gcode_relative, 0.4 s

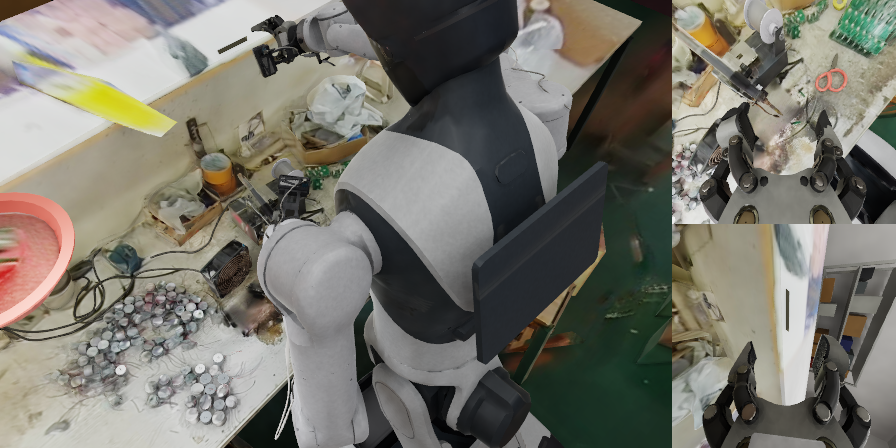R 700 -160 401, 85 29 -43, 44 3 90, 82. L 339 29 176, 59 -47 -65, -69 -72 -10, 83. Camera -304 467 1132, 47 -41 -78, -66 -76 0

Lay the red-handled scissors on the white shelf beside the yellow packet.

T1 G91 G1 X0.0 Y0.0 Z0.0 A0.0 B0.0 C0.0 S81.8
T2 G91 G1 X-8.1 Y-84.0 Z-59.0 A1.2 B-1.8 C-0.1 S67.6
